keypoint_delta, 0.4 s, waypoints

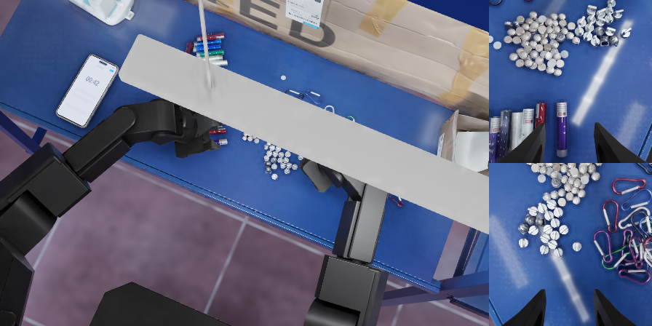R 155 1293 319, -25 93 26, 74 1 67, 38. L -51 1311 374, 56 82 4, 10 -2 -99, 38. Camera 1387, 1 97 24, 100 -1 0

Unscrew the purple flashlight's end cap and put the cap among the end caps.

R504499493497500500505499504 L493485506503499502501497511
